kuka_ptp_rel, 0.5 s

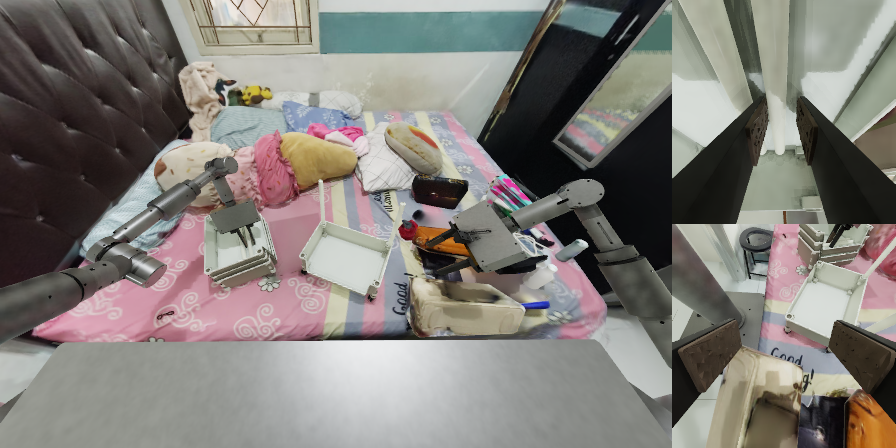R joints 99 -70 -78 -108 90 96 -62, 387 -270 293, -4 71 -70, 100 5 0, 77. L joints 36 92 -83 -40 -47 102 -43, 588 333 86, -36 -23 -90, 39 -92 7, 24. Torso joints 21. Base. Head 0 49. Camera 82 -2 774, 66 -1 -75, -1 -100 0

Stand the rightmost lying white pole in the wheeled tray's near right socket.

R: GRIP(77.9)
L: PTP_REL {A1 0.20, A2 0.01, A3 0.01, A4 -0.47, A5 0.11, A6 -0.06, A7 0.00}
L: GRIP(3.5)
